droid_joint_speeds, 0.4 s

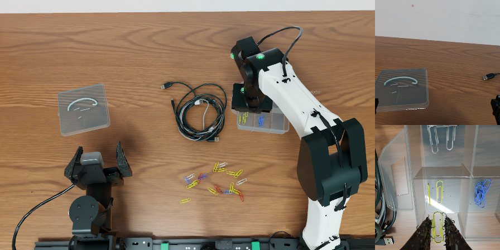R joints 22 120 97 -66 -1 27, 380 -108 76, 2 1 -100, -11 -99 -1, 7. L joints 1 1 1 -8 -5 -3, 240 270 166, 99 11 -13, 12 -99 2, 86. Camera 41 30 897, 34 3 -94, 1 -100 -3

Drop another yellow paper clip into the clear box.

[0.00, 0.02, -0.05, 0.09, 0.00, 0.00, 1.00, 0.00, 0.00, 0.00, 0.00, 0.00, 0.00, 0.01]
